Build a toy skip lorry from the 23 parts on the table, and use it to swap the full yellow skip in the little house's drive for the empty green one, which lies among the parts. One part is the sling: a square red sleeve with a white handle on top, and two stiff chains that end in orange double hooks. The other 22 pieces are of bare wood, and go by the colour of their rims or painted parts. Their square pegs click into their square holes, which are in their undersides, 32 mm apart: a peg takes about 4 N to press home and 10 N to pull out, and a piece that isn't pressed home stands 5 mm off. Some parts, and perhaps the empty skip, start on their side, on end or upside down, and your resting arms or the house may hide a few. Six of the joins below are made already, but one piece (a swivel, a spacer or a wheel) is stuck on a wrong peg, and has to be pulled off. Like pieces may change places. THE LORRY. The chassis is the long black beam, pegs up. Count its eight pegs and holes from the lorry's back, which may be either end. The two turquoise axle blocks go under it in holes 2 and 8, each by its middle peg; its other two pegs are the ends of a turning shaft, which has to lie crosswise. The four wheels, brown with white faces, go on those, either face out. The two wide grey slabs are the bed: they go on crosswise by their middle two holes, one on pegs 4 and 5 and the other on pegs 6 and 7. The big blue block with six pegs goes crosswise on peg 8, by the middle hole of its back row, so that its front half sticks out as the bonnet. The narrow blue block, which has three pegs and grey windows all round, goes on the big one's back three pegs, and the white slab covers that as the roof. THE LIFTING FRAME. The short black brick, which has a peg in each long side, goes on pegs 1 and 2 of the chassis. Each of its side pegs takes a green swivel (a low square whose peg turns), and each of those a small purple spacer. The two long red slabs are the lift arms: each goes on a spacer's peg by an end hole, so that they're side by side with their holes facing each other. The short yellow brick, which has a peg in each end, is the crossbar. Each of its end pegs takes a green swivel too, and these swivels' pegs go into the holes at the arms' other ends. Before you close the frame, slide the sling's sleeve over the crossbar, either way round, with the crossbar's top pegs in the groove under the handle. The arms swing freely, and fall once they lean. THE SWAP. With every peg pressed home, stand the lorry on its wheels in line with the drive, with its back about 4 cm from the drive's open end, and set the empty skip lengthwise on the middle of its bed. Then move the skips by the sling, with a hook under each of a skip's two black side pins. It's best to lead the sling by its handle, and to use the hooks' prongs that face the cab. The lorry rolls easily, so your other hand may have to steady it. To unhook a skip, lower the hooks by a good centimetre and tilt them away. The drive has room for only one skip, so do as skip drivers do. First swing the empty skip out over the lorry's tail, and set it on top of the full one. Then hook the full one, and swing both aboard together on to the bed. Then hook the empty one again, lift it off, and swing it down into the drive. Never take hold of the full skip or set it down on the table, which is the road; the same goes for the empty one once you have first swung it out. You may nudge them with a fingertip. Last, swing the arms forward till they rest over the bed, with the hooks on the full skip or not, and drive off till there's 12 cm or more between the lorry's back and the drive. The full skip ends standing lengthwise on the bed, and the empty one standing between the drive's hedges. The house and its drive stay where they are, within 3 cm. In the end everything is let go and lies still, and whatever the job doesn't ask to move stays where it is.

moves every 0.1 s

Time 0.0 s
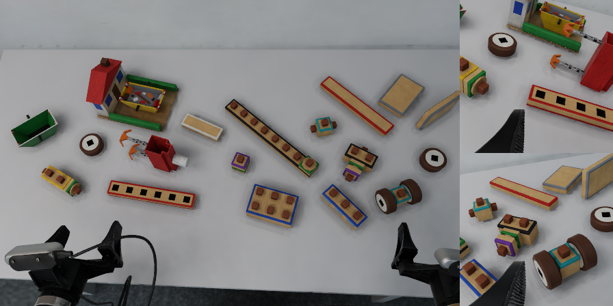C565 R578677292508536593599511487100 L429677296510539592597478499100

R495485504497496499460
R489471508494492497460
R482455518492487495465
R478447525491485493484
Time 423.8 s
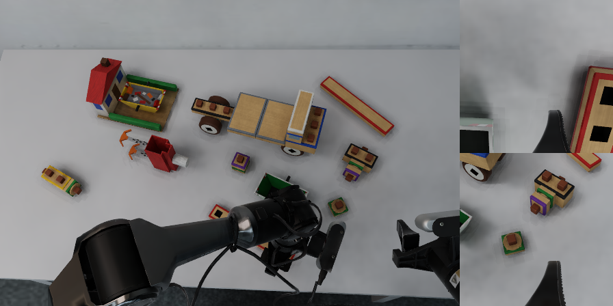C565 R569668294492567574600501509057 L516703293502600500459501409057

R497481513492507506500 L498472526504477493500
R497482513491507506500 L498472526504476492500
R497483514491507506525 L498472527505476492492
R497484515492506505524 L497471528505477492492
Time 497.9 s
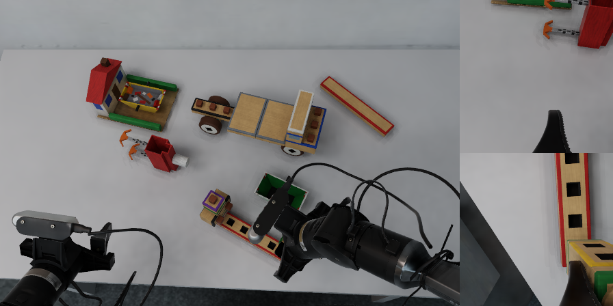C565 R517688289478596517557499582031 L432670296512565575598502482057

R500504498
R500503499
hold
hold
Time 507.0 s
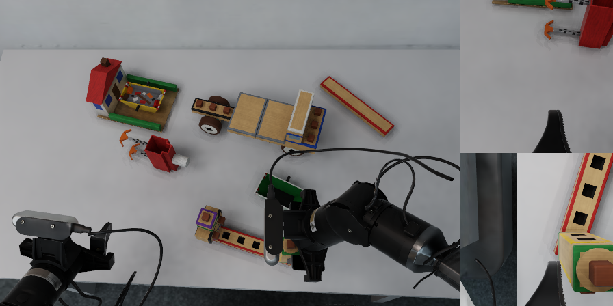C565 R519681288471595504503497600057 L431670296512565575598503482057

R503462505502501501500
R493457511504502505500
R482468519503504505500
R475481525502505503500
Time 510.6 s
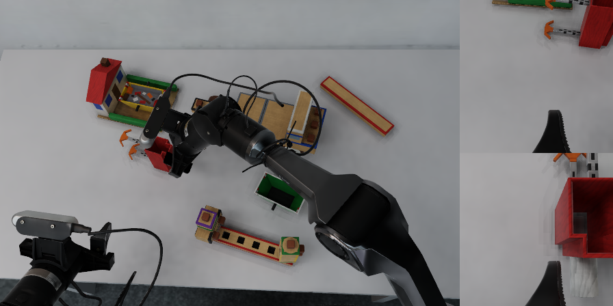C565 R463690338455587518533498594057 L431670296512565575598503482057

R491508501
R493505500
R494503500
R495501499
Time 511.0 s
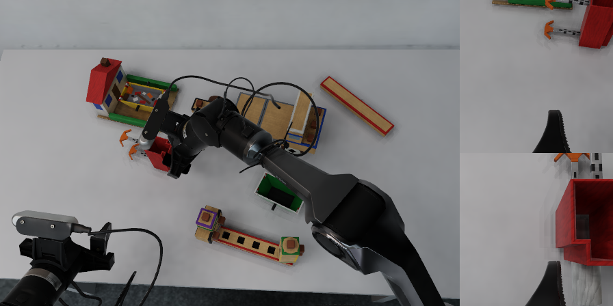C565 R462692339455587518533498594057 L431670296512565575598503482057

R495500499
R495500499
R496500499
R497501499
R498501500
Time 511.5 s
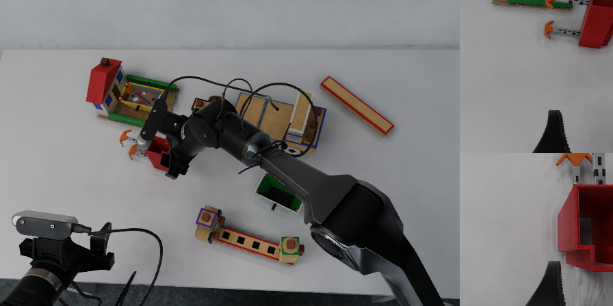C565 R461692338454587518534498594057 L431670296512565575598503482057

hold
hold
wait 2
R496508501
R492514501501501501500
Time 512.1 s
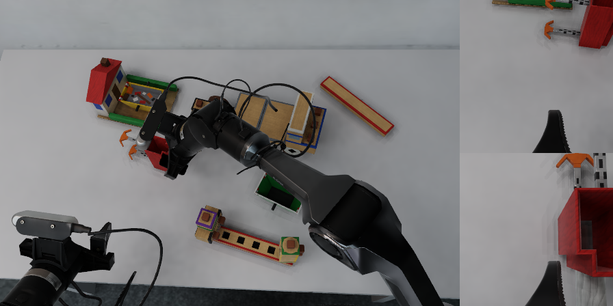C565 R460693339454587519534498594057 L431670296512565575598503482057

R490518501
R494513500
R496512501
R497510502
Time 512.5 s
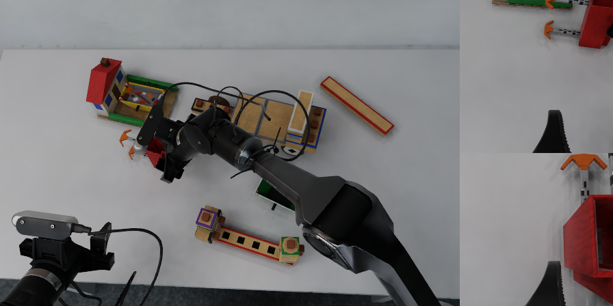C565 R458697339453586519535498594057 L431670296512565575598503482057

R496509502
R497506501
R497505501
R497506501
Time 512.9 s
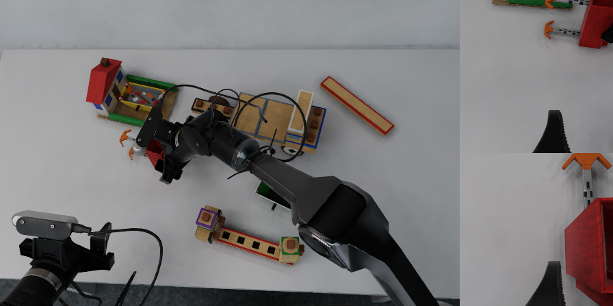C565 R457700339453586519535498594057 L431670296512565575598503482057

R497507501
R496508501
R497505501500500499460
R499502501500500499460
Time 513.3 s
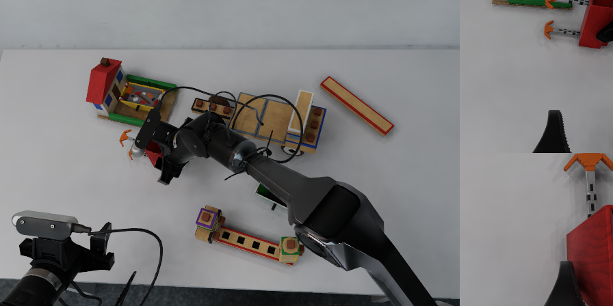C565 R455702340453586520535498594040 L431670296512565575598503482057

R501501500500500499460
R502501499500500499463
R502501499500500499463
R502501498500499499463
R502501499
R502501499
R502501499
R502501499
R502501499
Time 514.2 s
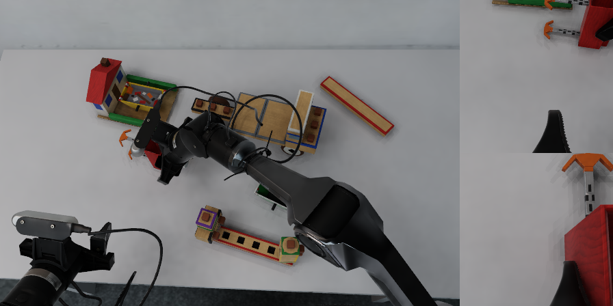C565 R455702340453586520535497594038 L431670296512565575598503482057

hold
hold
hold
R500493500
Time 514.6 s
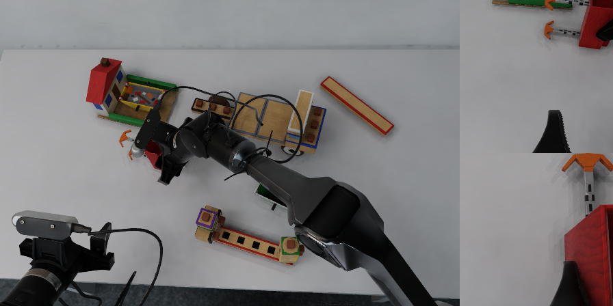C565 R455702340453586520535497594038 L431670296512565575598503482057

R499484500 L500499500
R508473498 L510501500498504498500
R515463497500499501490 L519502499497508497500
R513465498 L519502499496508497500
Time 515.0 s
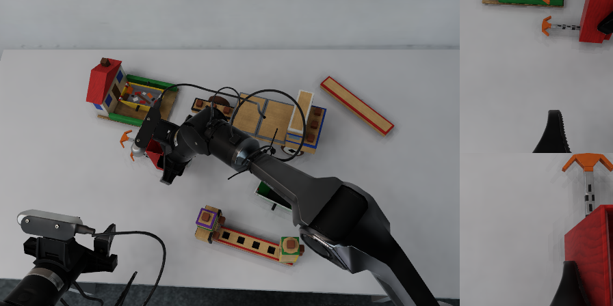C565 R458696338455587518532497595038 L434671295516566573597502477057

R518466496501498501490 L524501498495510495500
R525469494500498501490 L529499498495511493500
R527470492499498501490 L532498498495512493500
R528468491500498501490 L533497497495514493500
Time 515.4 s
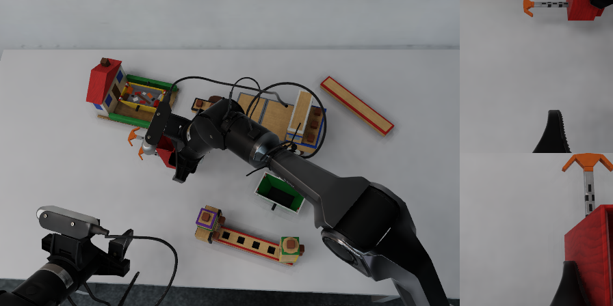C565 R466687335456588517529496596038 L442672294528569566594494466057

R529468489500497501490 L534496495495514493500
R530469487499497501490 L534496495496514493500
R531471485499497502490 L534495494496513493500
R532473483499497502490 L533494494496513493500
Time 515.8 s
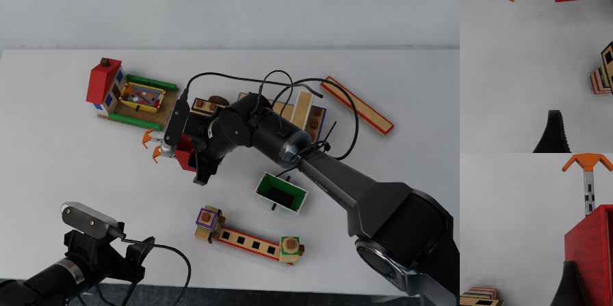C565 R476678329455588514525497597038 L453672291542571557587486453057

R532474482499497502490 L533493493495513492500
R520481488 L523494496497509494500
R521483487500498502490 L523493495497509494500
R525483483500498502490 L525492494497509494500
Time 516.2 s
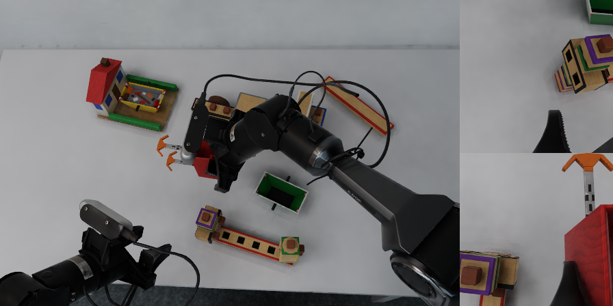C565 R485673323455588512521497598038 L461671288553570548580478444057

R530481479499497502490 L530491493496511493500
R520484486 L522493495497508494500
R520486484499498502490 L522492495497508494500
R524488480499498502490 L524491493497509493500
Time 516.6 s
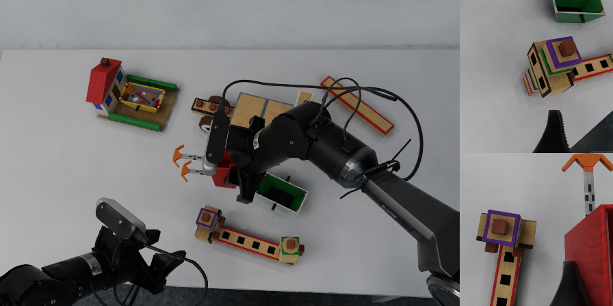C565 R493669317454588510517497599038 L468670286561569539573471438057

R529487476499497502490 L528491491497510493500
R520488484 L521492494498507495500
R519490482500498502490 L521492494497507494500
R522492478500498502490 L523491493497508493500
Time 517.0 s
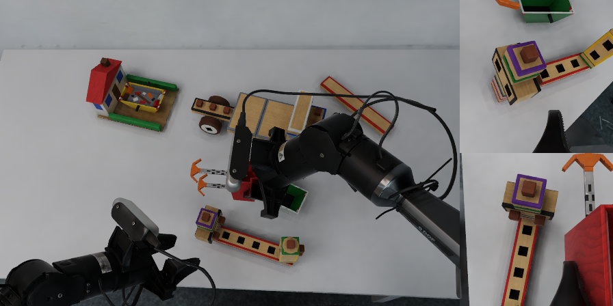C565 R502666309454588509513497599038 L474669283568567531565465432057

R528492473499497502490 L527489491496509492500
R519493482499498502490 L520491494497507494500
R518495480499498503490 L520491494497506494500
R521497476499498503490 L522490492497507494500
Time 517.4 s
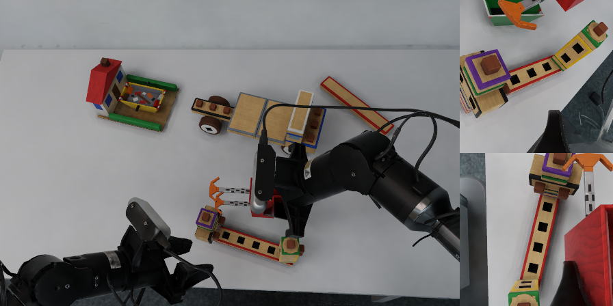C565 R510665301453588507509497600038 L481667280574563522557458429057

R525498471499497503490 L525489491497508493500
R516496480500498502490 L519491494498506495500
R513499482500498502490 L517492495498505495500
R512502483499499502490 L516492495498504495500
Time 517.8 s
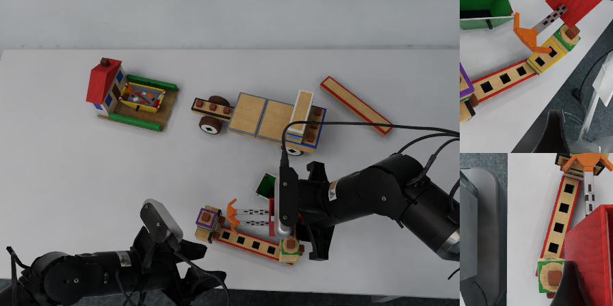C565 R516666293452588505505497600038 L486665277578560515550454427057

R513503483499498503490 L516492495498504495500
R510502486499499503490 L514492496498504496500
R507500489 L512493497498503497500
R503502494 L509494498499502497500
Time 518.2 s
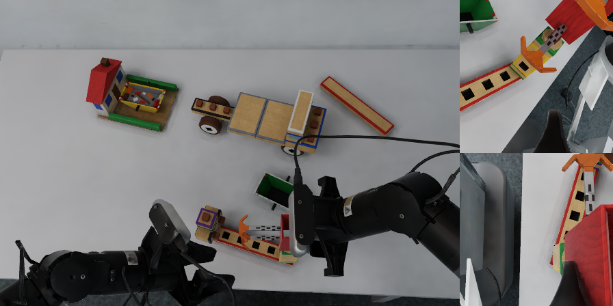C565 R520667288451587504503497600038 L489664275581558512546451426057

R500504498 L506496499
R498505500 L504496500
R497505503 L503497500
R496504505501502503490 L503498500
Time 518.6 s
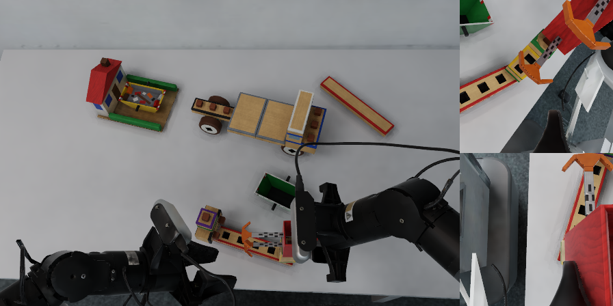C565 R521670286452588502502498600038 L490663275582557511545450426057

R496504505501502503490 L503498500
R496501505501502503490 L502498500
R496499505500502502490 L502498500
R496497505500502502490 L501498500
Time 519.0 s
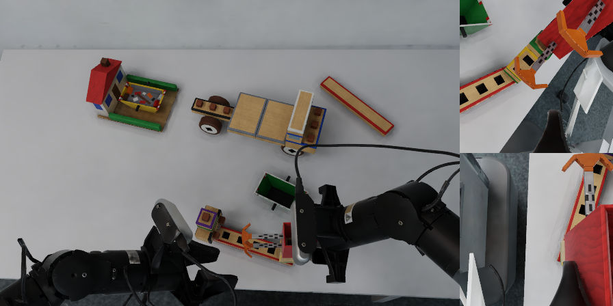C565 R521672286451587503502498600038 L491663275582556511545450426057

R496497505500502502490
R496497505500502502490
R496497505500502502490
R497497505
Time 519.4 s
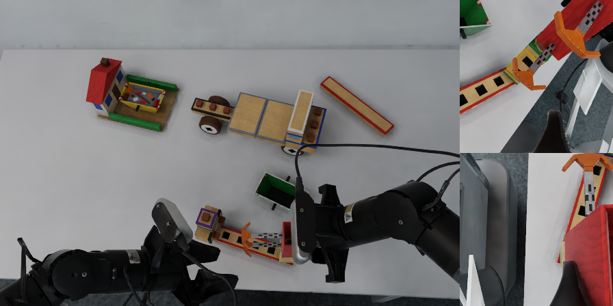C565 R521672287451587503502498600038 L491663276582556511544450426057

R497497504
R498498503
R499499502
hold
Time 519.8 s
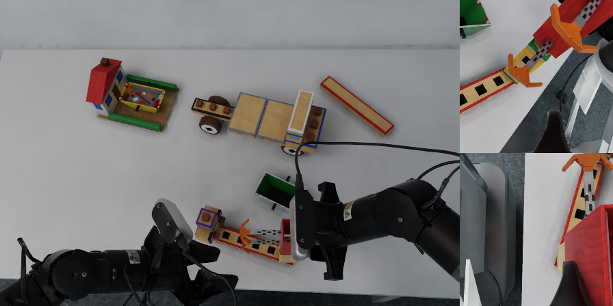C565 R520671288450586504503498600038 L491663275582556511544449426057

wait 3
R501503500
R501506500500501501490
R502508499
R503509498
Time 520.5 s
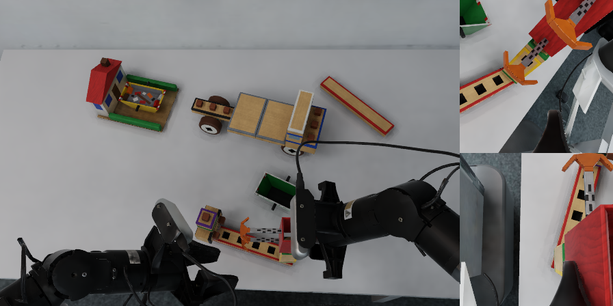C565 R520672288449586505504497600038 L491663275582556511544449426057

R503506497
R502504497
R502503497
R502503497
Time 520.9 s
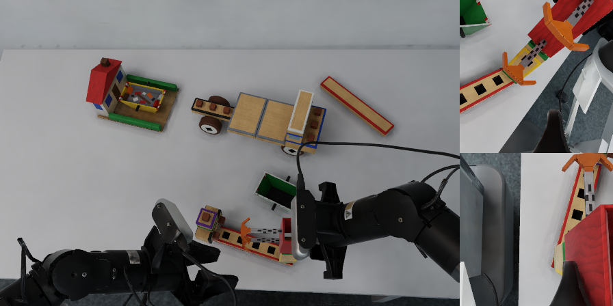C565 R520673288449586505504497600038 L491663275582556511544449426057

R502503497
R501502498
hold
hold
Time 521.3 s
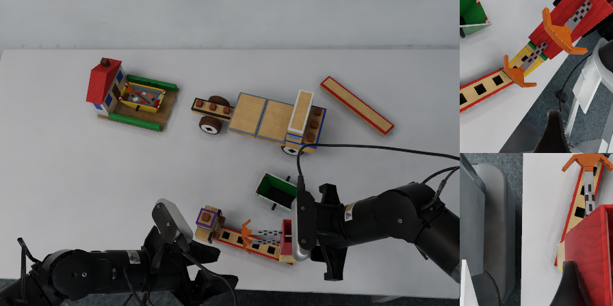C565 R521673288449586504504498600038 L491663275582556511544449426057

hold
R501500499501500501490
R501500498
hold
hold
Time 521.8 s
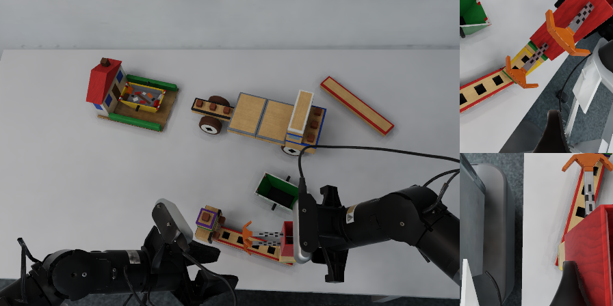C565 R521674287449586504504497600038 L491663275582556511544449426057

hold
hold
R501502500
R501505500
R500507501
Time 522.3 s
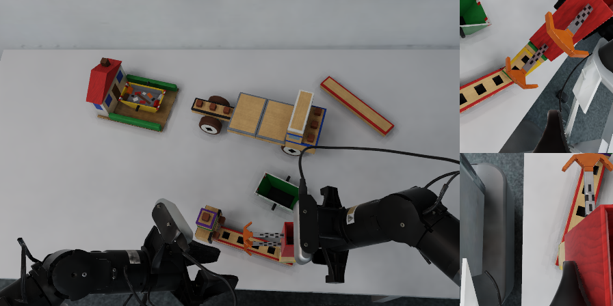C565 R521674287448586505504497600038 L491663275582556511544449426057

R500507501
R500505501
R500503501
R500502500
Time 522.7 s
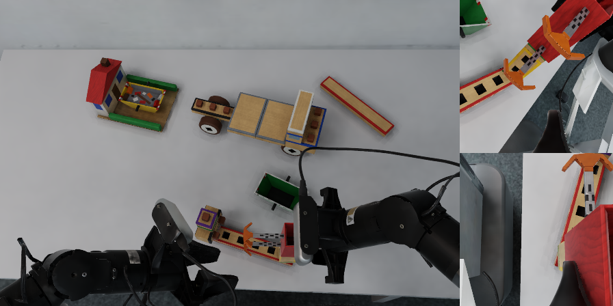C565 R521675287448585505504496600038 L491663275582556511544449426057

R500502500
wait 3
R500503500499501500490
R500505500
R501504500
R501503500
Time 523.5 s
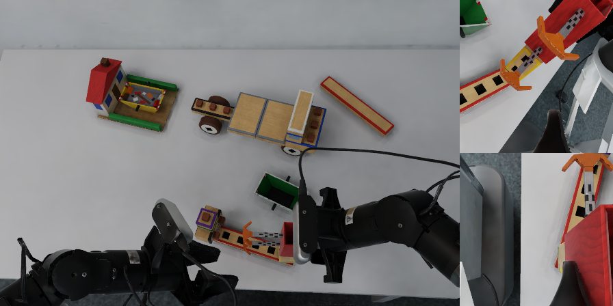C565 R521676288448585505505497600038 L491663275582556511544449426057

hold
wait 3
R501504499
R501507499
R500509499
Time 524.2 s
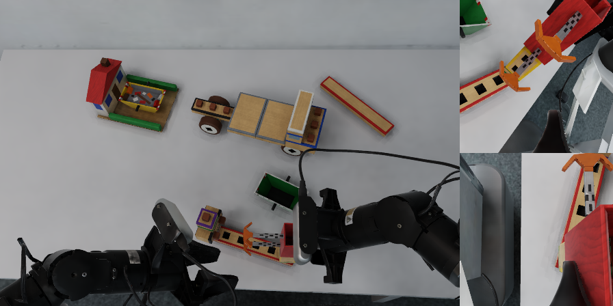C565 R521678287448585505505497600038 L491663275582556511544449426057

R500509500
R500509500
R500508499
R500508499
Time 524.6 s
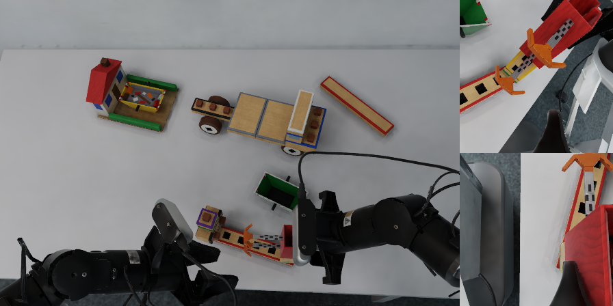C565 R521681287448585505505497600038 L491663275582556511544449426057

R499509499
R499507499
R499506499
R499507499
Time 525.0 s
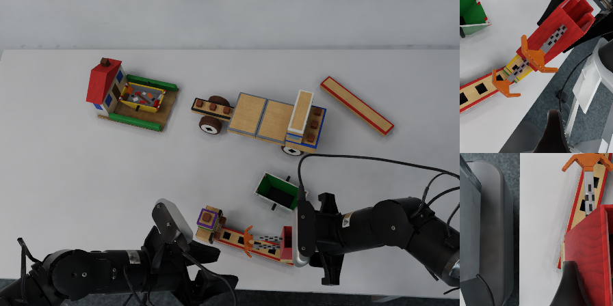C565 R521683287448585505506497600038 L491663275582556511544449426057

R499508499
R499509499
R499506499
R499506499
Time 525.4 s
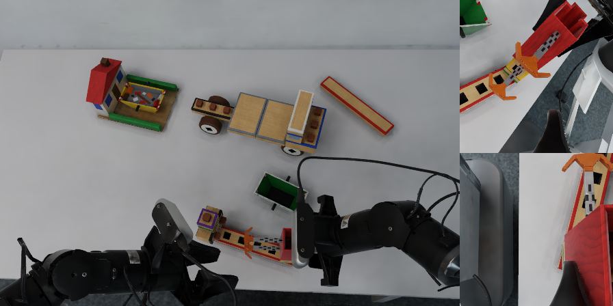C565 R521686287448585505506497600038 L491663275582556511544449426057

R499506499
R499508499
R499508499
R499506499
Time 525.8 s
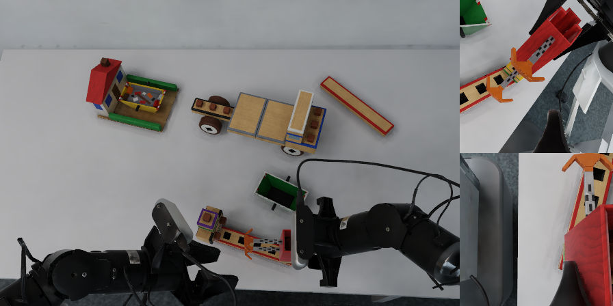C565 R521688287448585505506497600038 L491663275582556511544449426057

R499506499
R499507499
R499508499
R499508499
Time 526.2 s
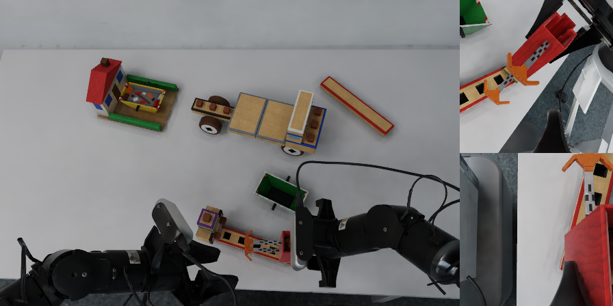C565 R521691287448585505506497600038 L491663275582556511544449426057

R499505499
R499506499
R499507499
R499508499
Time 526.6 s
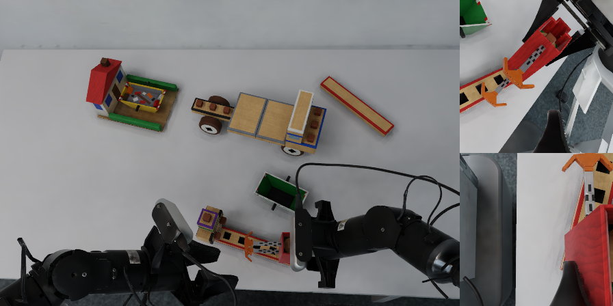C565 R521693287448585505505497600038 L491663275582556511544449426057

R499508499
R499506499
R499506499
R499507499
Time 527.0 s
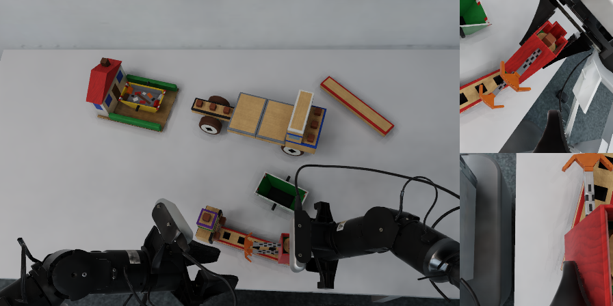C565 R521695288448585505505497600038 L491663275582556511544449426057

R500509499
R500510498
R500508498
R500505498
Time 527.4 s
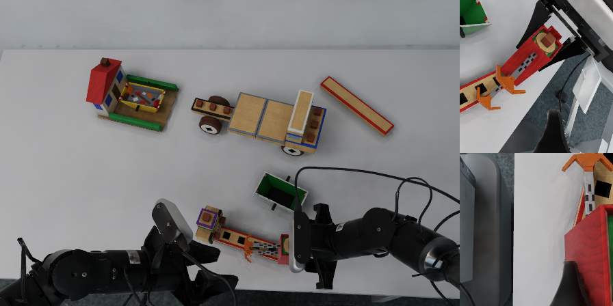C565 R521697288448585505506497600038 L491663275582556511544449426057

R500503498
R500502498
R500502498
R500501498
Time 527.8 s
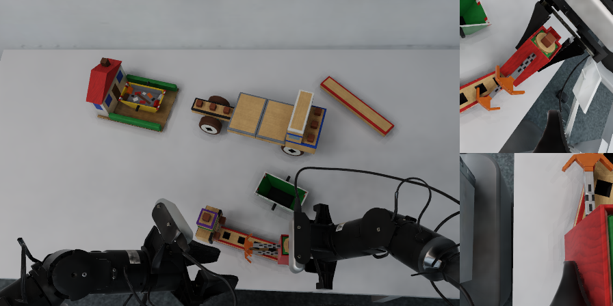C565 R521698288448585505506497600038 L491663275582556511544449426057

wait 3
R500500500500493500490
R499499501500486500490
R498499502501481501490
R499499502501478500490
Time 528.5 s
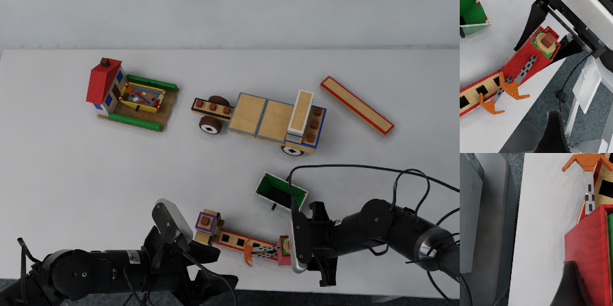C565 R521698288447585499493497600038 L491663275582556511544449426057

R499499501501477500490
R499499502501476500490
R500499501501483500490
R501499501501490500490
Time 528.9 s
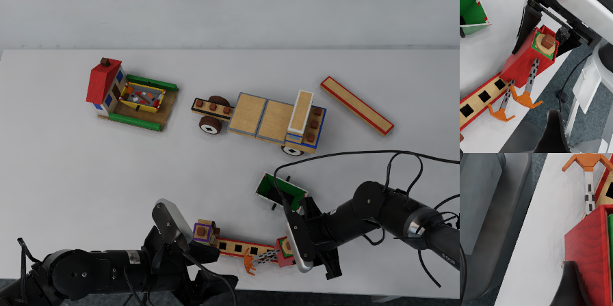C565 R520698288448585488472497596038 L491663275582556511544449426057

R501499501500496500490
hold
hold
hold
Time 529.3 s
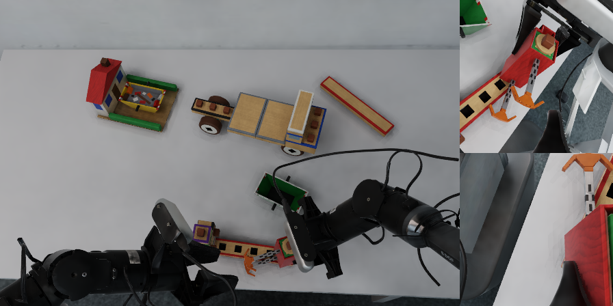C565 R520698288448585487471497596038 L491663275582556511544449426057

hold
hold
hold
hold
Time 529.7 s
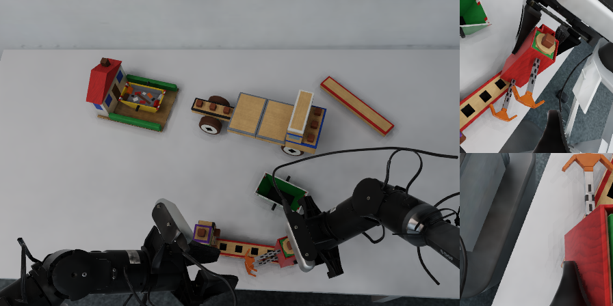C565 R520698288449585486470497595038 L491663275582556511544449426057

hold
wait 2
R499500499
R499500499500501500528
R499500499500501500528
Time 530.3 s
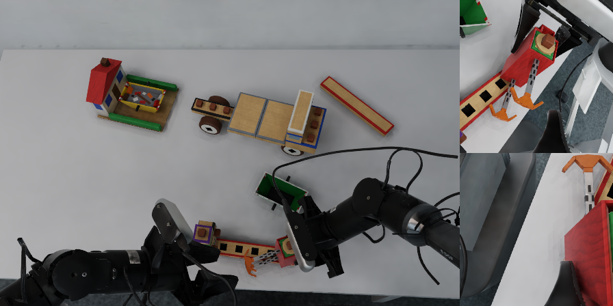C565 R521698288449585486470497595051 L491663275582556511544449426057

R499500499500501500522
hold
hold
hold
hold
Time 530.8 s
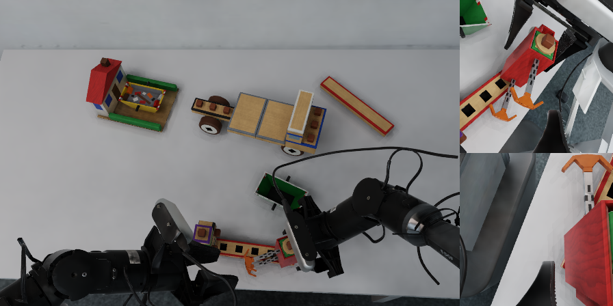C565 R521698288449585486470497595064 L491663275582556511544449426057

R504493502
R507485504500500501500
R513476504
R517470505
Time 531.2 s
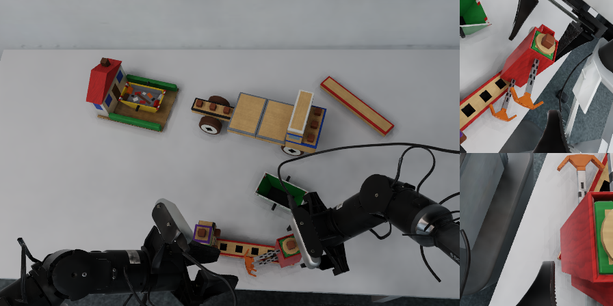C565 R523694289448585487471496596064 L491663275582556511544449426057

R519467505
R519467505
R521473504500505497500 L502501501500501503500
R523478502500512495500 L504503501500503505500
